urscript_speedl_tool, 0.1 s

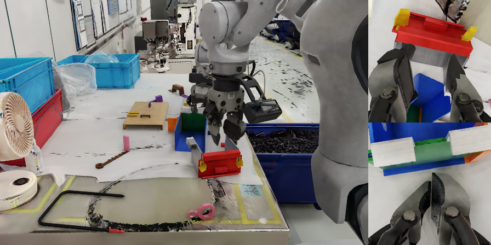R 39 368 931, -21 71 -67, -96 0 29, 0. L 87 299 646, 1 100 1, -88 1 -48, 28. Camera 400, 0 38 93, 100 0 0

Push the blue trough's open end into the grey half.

speedl(in_tool([-0.003, 0.003, 0.010, 0.00, 0.00, 0.00]), a=5) # right
rq_move(255) # right
speedl(in_tool([0.000, 0.000, 0.000, -0.05, 0.04, -0.34]), a=5) # left
rq_move(194) # left
